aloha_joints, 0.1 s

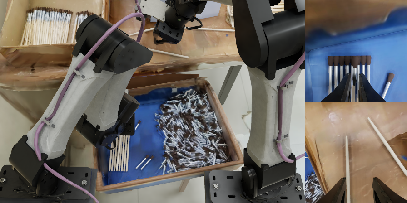R joints 22 120 82 -36 -20 -53, 396 -13 243, 13 41 -90, 97 -23 3, 30. L joints -39 148 24 63 -15 -34, 236 94 37, 53 -9 -85, -4 -100 8, 8. Camera -130 -11 906, 44 1 -90, 3 -100 0
[-0.682, 2.581, 0.412, 1.100, -0.267, -0.597, 0.09, 0.376, 2.091, 1.433, -0.620, -0.344, -0.920, 0.33]

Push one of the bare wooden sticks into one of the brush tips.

[-0.679, 2.602, 0.403, 1.068, -0.335, -0.608, 0.00, 0.380, 2.091, 1.407, -0.653, -0.356, -0.922, 0.33]
